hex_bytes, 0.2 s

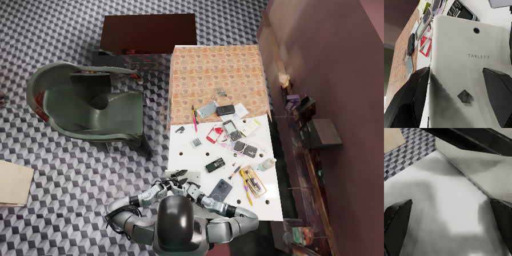R -30 1108 108, -74 48 47, 59 14 80, 75. L -23 1039 170, 77 40 50, -2 80 -60, 53. Camera 1122, 1 92 39, 100 -1 0

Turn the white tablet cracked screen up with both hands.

7F980C80480080080011583382D7C78FA7EC9135C8
